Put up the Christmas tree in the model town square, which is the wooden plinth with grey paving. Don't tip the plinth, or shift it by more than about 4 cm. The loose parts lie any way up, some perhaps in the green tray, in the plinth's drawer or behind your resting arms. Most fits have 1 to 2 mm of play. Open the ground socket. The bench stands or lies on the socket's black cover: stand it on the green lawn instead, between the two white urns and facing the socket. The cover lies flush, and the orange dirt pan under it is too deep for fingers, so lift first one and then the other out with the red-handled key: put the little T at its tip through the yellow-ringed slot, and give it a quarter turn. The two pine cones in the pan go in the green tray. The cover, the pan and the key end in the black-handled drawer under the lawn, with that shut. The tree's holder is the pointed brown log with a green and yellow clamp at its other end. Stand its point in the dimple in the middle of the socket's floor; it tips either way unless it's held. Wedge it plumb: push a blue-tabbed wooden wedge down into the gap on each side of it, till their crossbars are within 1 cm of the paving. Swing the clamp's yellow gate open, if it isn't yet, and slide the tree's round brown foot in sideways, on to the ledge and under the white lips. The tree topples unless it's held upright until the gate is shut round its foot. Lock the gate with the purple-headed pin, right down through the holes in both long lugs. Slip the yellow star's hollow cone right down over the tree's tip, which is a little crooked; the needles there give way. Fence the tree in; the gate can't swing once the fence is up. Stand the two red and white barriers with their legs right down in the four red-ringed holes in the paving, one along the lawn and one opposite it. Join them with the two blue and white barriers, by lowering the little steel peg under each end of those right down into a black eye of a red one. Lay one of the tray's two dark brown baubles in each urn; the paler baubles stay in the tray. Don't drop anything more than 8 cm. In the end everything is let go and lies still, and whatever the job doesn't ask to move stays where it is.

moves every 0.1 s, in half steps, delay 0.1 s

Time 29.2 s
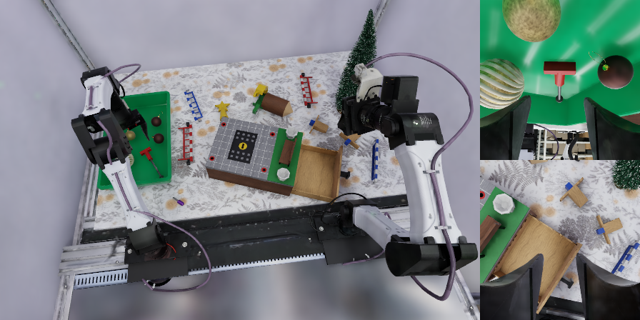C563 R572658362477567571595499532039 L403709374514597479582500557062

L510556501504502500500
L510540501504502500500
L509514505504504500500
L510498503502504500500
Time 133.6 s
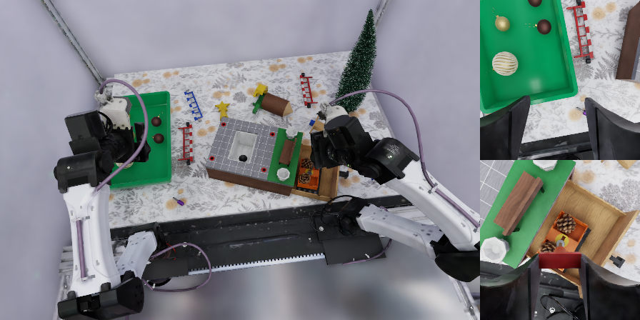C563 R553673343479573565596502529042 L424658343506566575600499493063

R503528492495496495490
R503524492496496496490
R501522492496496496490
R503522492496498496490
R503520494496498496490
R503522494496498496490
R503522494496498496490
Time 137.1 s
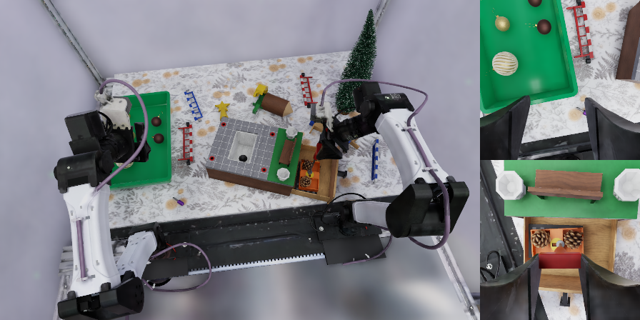C563 R553677348430571506520511597042 L424658343506566575600499493063

R505502495494500501490
R505502495494500501490
R505502495494500501490
R503502494
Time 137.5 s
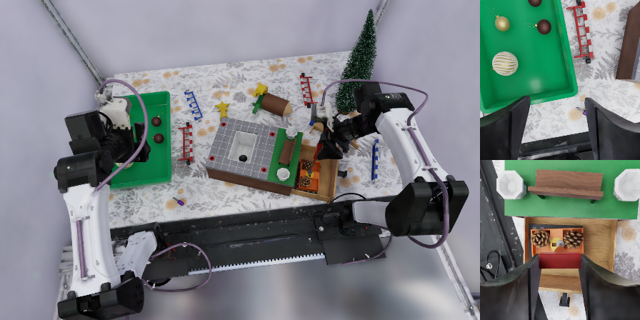C563 R554677349430571506520511597042 L424658343506566575600499493063

R503502494
R501502494
R501502494
R500502496
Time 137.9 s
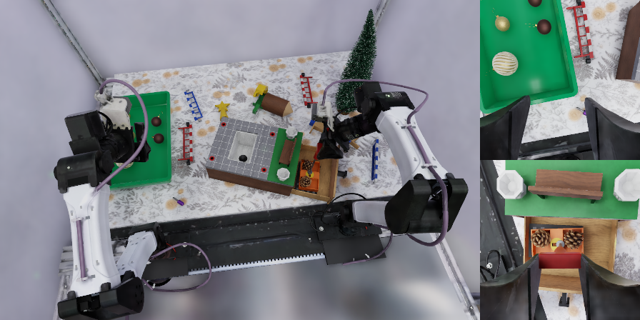C563 R554677349429571505519512597042 L424658343506566575600499493063

R500502496
R500502496
R500502496
R500502496
R500500496500500500490
R498498496504500500490
R499496494
R499494492506500501490
R499492490508500501490
R497490490508500501490
R497490490510500501490
R495488491510500503490
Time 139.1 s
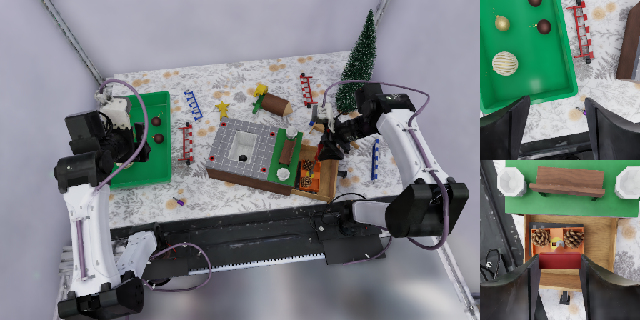C563 R554677348431572507519510598042 L424658343506566575600499493063

R492488483505500505490
R489488475502500504490
R487490472
R487490470
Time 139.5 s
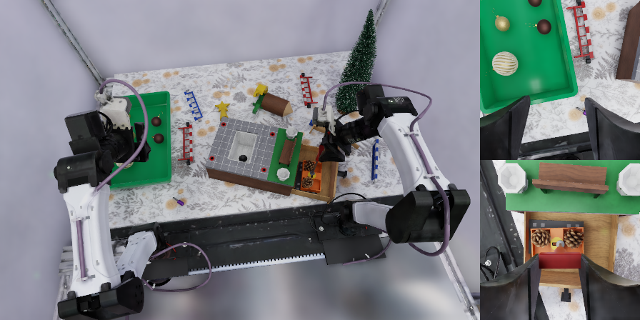C563 R555677346432572508520507598042 L424658343506566575600499493063

R485488472501500506490
R483488474503500508490
R484488478501500508490
R484488484501500508490
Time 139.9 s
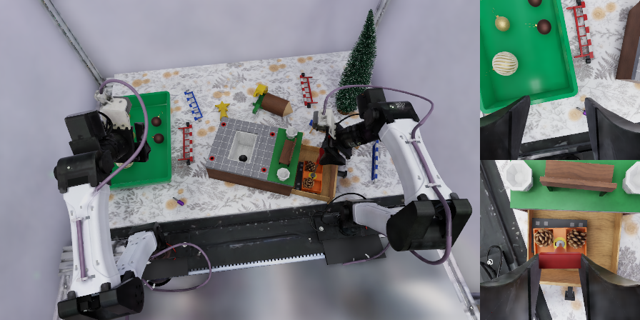C563 R555677343432573510520505598042 L424658343506566575600499493063

R483488490499500508490
R485488492501498508490
R485488492501500508490
R485488492501500508490
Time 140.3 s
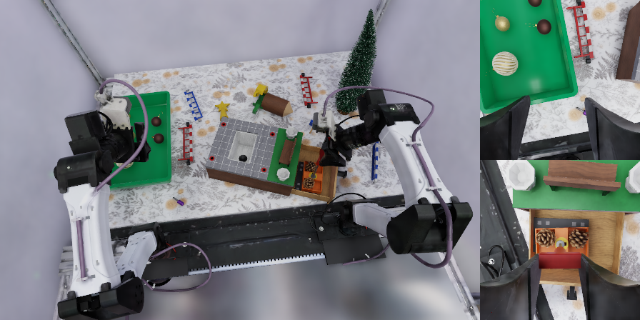C563 R555677343432573509520506598042 L424658343506566575600499493063

R485488492501500508490
R486488496501498508490
R490490499501498508490
R490492501499498508490
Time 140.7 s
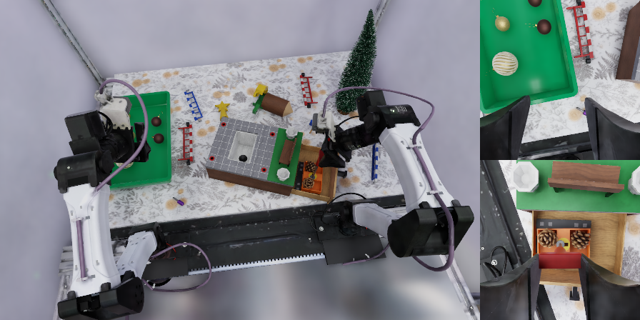C563 R554676342432572509520506598042 L424658343506566575600499493063

R492494501501498506490
R494496503
R498496504
hold
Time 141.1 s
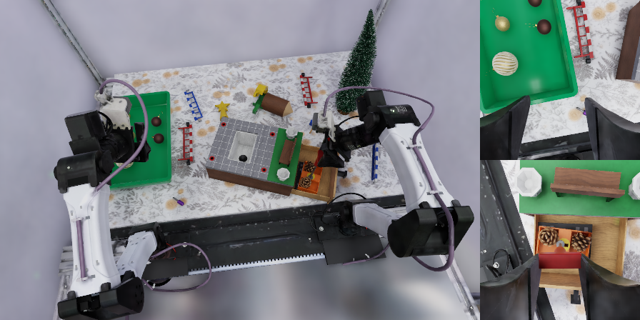C563 R553675342430571509519507598042 L424658343506566575600499493063

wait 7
R500496500500500500490
R500494498
R500490498
R502486500
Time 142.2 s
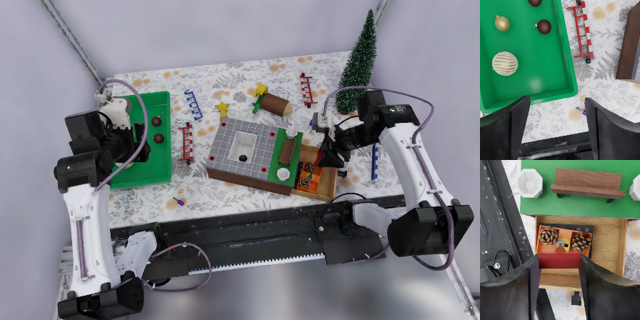C563 R553675342429570508519508598042 L424658343506566575600499493063

R506482499
R510484497
R514486498
R518486500
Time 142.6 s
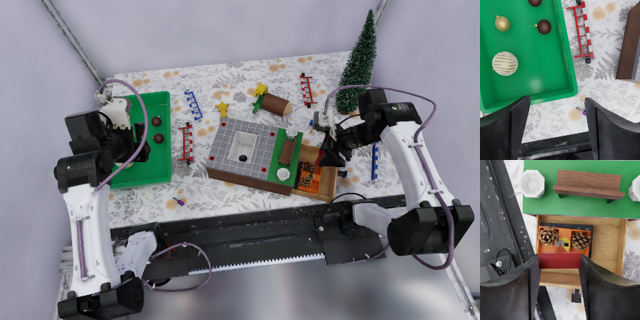C563 R554673341430571508519507598042 L424658343506566575600499493063

R512490501
R506492501
R502494498
R502494498
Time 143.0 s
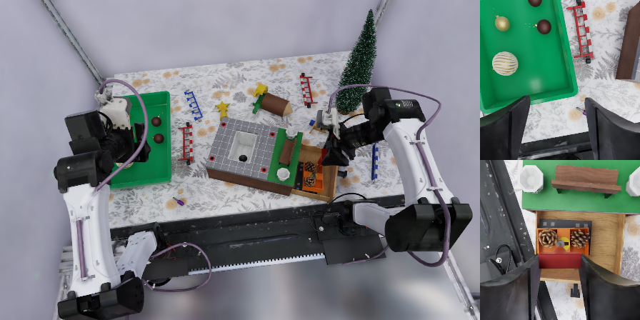C563 R555673341430571508518507598042 L424658343506566575600499493063

R502494500
R500494502
R500496502
hold
